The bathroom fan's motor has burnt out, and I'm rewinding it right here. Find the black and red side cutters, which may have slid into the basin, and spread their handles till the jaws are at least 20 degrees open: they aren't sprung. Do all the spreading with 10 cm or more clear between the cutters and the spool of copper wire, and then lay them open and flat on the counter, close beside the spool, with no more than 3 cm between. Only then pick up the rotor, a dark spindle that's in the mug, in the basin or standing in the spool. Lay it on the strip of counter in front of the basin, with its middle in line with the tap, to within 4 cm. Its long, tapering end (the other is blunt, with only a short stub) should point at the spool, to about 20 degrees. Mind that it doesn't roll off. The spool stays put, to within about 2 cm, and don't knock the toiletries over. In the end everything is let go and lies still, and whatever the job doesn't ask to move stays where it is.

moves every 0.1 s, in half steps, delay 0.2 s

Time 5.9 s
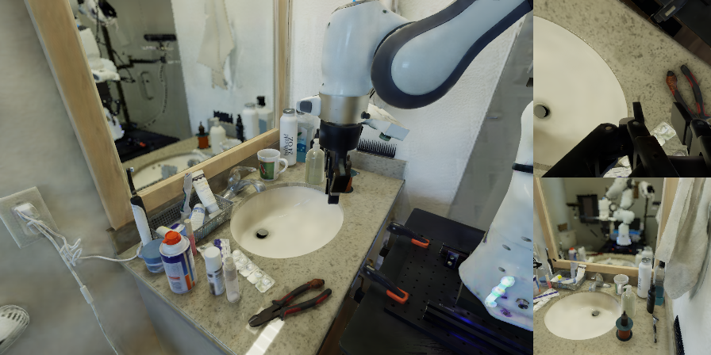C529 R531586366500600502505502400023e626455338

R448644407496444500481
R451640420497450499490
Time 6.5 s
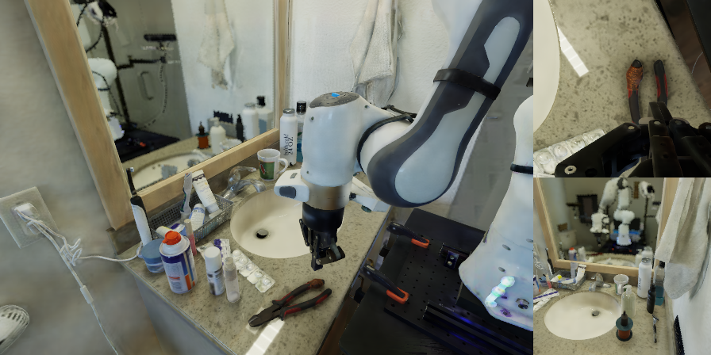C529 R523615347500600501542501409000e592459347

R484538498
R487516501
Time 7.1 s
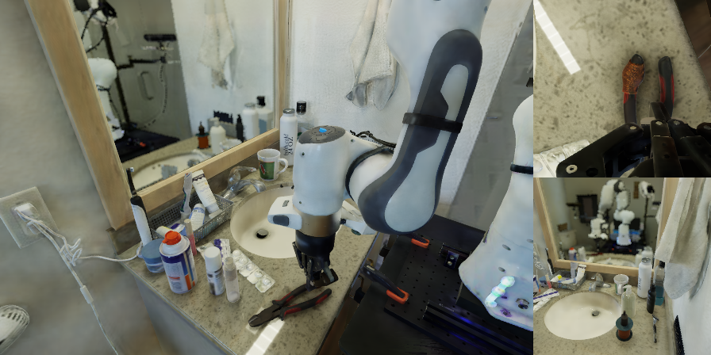C529 R521624345501600499545499411000e581464350

R496498501
hold
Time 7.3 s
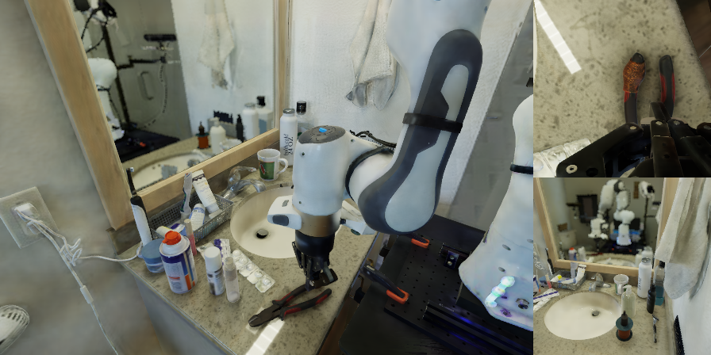C529 R521624346500600500545499411000e581464350

hold
hold
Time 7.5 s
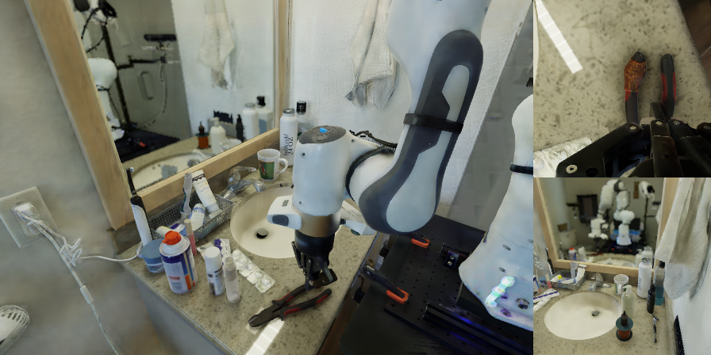C529 R520624346500600500545500411000e581464350

hold
R500510500
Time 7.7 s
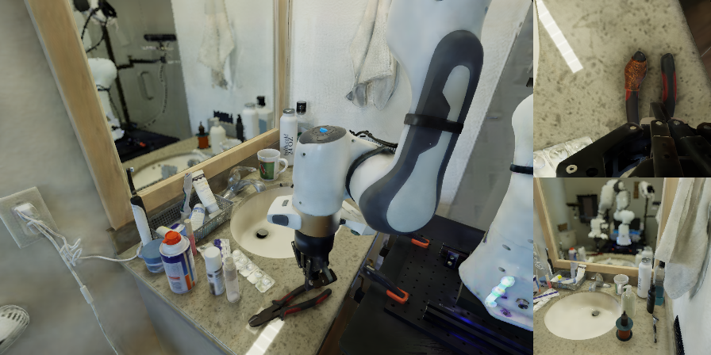C529 R520624346500600500545500411000e581464350

R498520501
R500530500
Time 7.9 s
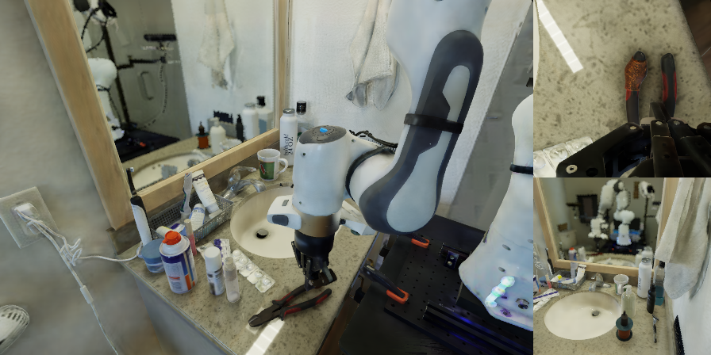C529 R520624346500600500545500411000e581464350

R499536498
R499538498
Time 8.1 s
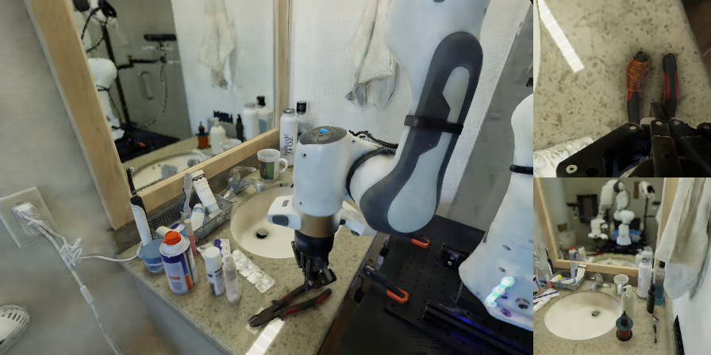C529 R520624346499600501545501411000e581464350

R497538499
R497528499
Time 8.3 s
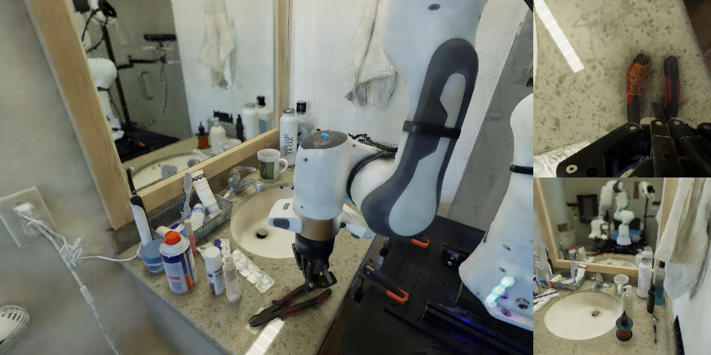C529 R520626346499600501545501411000e579465350

R497520499
R496512500
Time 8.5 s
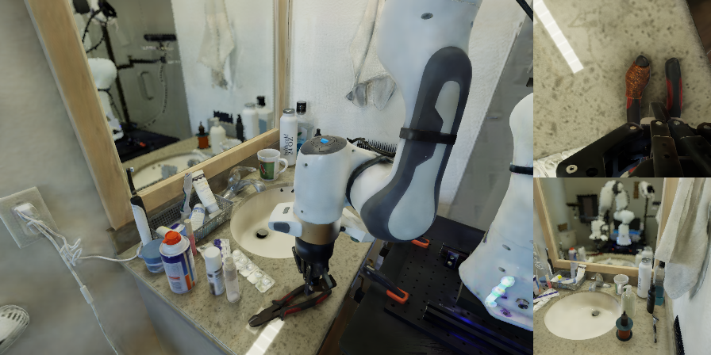C529 R521628346499600500545501411000e577466350

R496508500
R497506499
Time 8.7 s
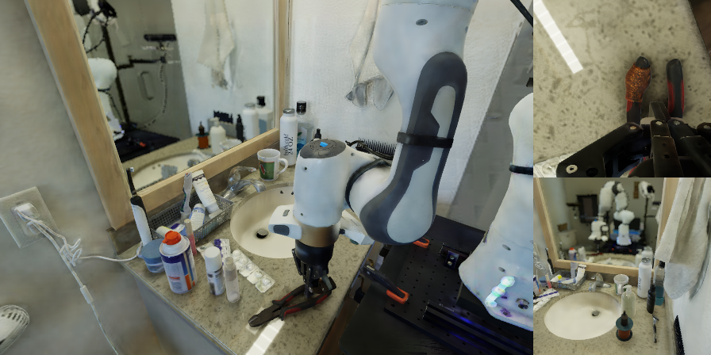C529 R521630346499600500545501411000e575467350

R499506498
R499506498
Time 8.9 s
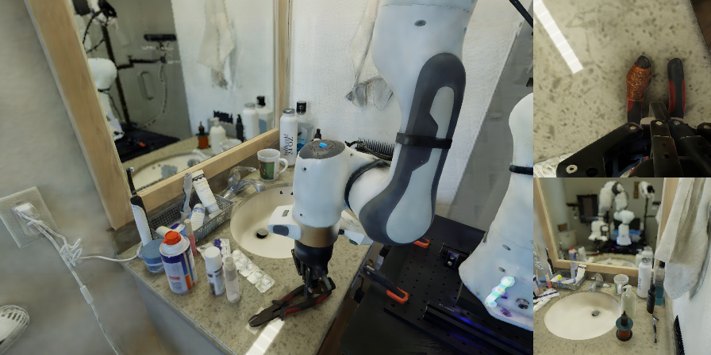C529 R520630346499600500545501411000e575467350

R499504498
hold
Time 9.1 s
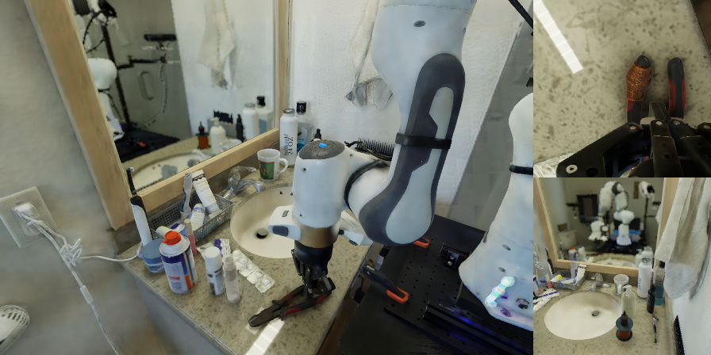C529 R520630346499600500545501411000e575467350

hold
hold
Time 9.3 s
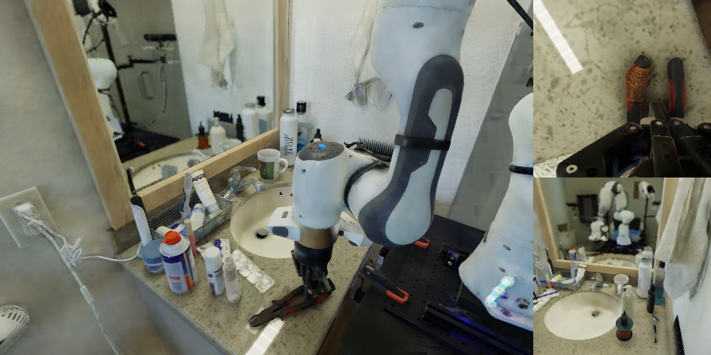C529 R520630346500600500545500411000e574468350

hold
R502500499500500500517
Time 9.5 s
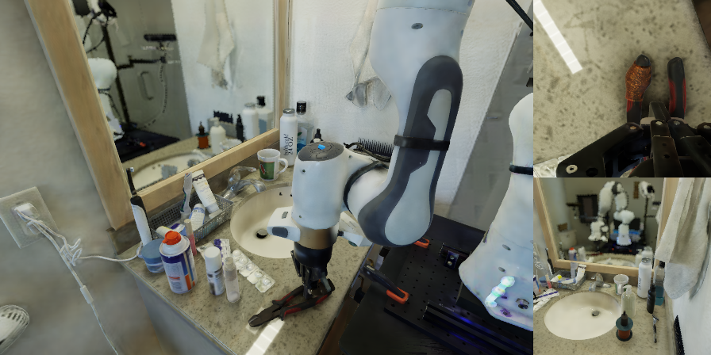C529 R520631346500600500545500411000e574468350

R503500497500500500517
R504502494500500500532
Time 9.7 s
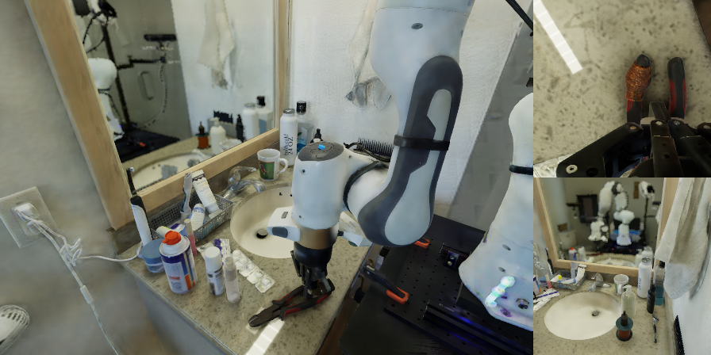C529 R520631346500600500545500411001e574468350

R506502493500500500523
R506504493500500500532
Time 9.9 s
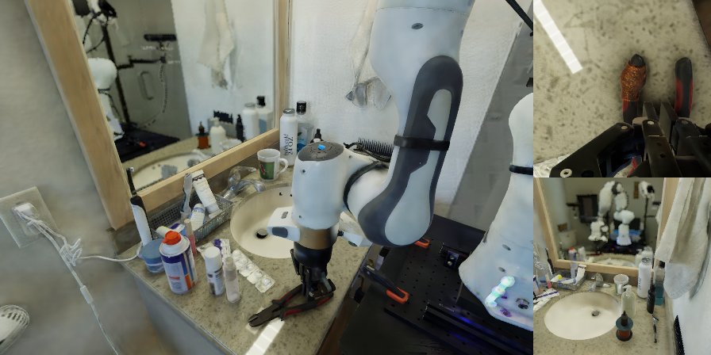C529 R520631345500600500545500411016e574468350

R508504493500500500523
R507504495500500500515
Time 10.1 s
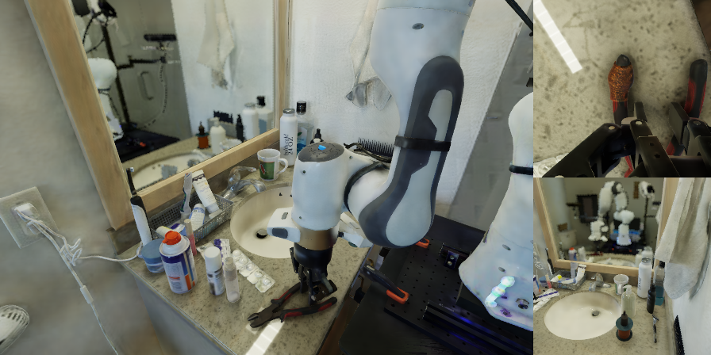C529 R520631345499600500545500411033e574468350

R507502497500500500506
R506502500
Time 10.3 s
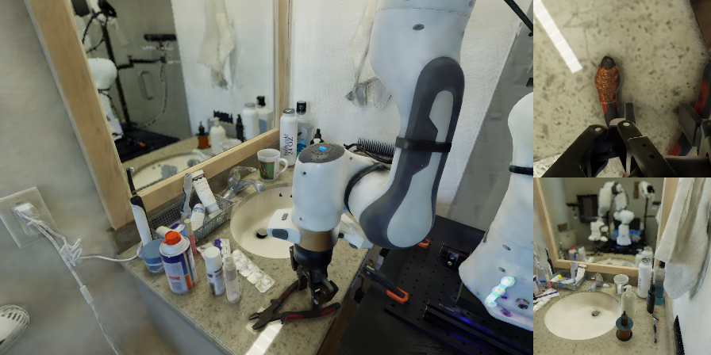C529 R520631344499600500545501411049e574468349

R506502500
R506502500
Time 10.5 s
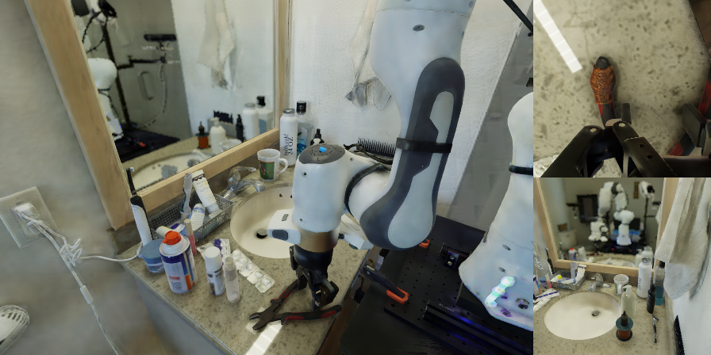C529 R520631344499600500545501411052e574468349

R506502500
R506500500
R506500500
